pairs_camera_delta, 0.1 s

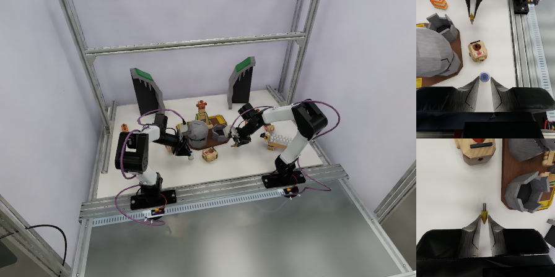R 151 29 1349, -57 54 62, -28 -84 47, 15. L -92 61 1246, 86 25 44, 18 66 -73, 26. Camera 999, 0 -73 -69

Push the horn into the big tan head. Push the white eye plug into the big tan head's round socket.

R: position x=-29 y=-10 z=-7 rotation rx=+13.9 ry=-7.7 rz=+0.6 grip=-15 | L: position x=+31 y=-30 z=+8 rotation rx=+1.3 ry=-4.9 rz=-2.5 grip=-26
